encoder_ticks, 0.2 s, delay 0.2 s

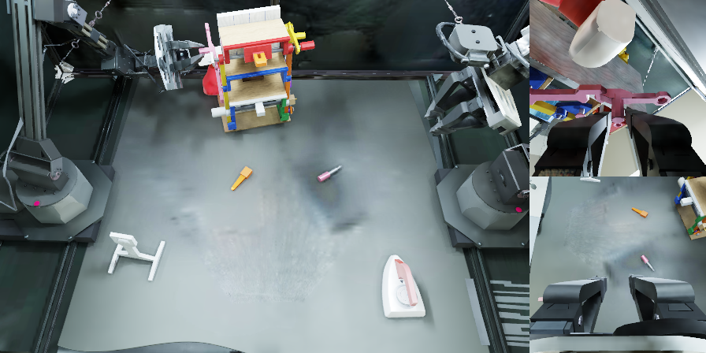R joints 2 -52 32 -1 73 3, -5 -258 316, -1 60 -80, 100 0 -1, 22. L joints 75 37 25 -106 105 20, 315 174 184, -15 -92 37, 69 17 70, 12. Camera -428 0 810, 54 2 -84, 2 -100 -1
2067,1458,2406,2034,2876,2080,22,2905,2469,2336,846,3243,2270,12

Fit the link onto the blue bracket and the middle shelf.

2067,1458,2406,2034,2876,2080,21,2892,2473,2323,832,3235,2265,0
